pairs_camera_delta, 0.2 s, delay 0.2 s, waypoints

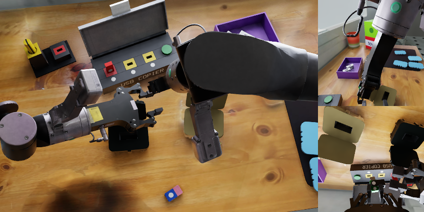R 16 -45 707, -17 2 98, -93 33 -17, 16. L -16 -5 702, 87 -23 44, 39 87 -32, 35. Camera 812, 0 -36 -93

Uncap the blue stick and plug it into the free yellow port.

R: position x=-25 y=-21 z=+39 rotation rx=+0.3 ry=+0.3 rz=+0.2 grip=-16 | L: position x=+1 y=+50 z=+13 rotation rx=-0.7 ry=+0.7 rz=+1.1 grip=+1
